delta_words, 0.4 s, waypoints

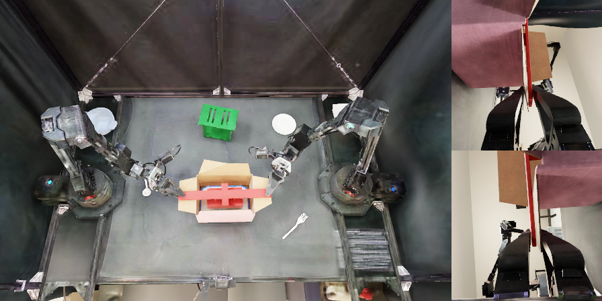R 150 910 263, -55 3 -83, 3 100 1, 8. L -133 910 256, 90 3 -44, 4 -100 0, 8. Camera 1033, 1 91 42, 100 -1 0

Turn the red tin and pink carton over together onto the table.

R left 3 away 4 cw 2 tipleft 1 close 8 L down 3 tipaway 0 close 8
